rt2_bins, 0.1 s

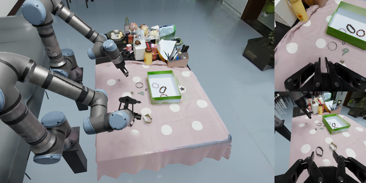R 401 -291 165, 22 63 -74, 94 -34 0, 71. L 426 124 100, 32 13 -94, 38 -92 0, 20. Camera 337 -904 996, 12 68 -72, 99 -17 0

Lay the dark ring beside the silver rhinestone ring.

0 128 128 128 128 128 128 49 134 124 127 129 126 128 199
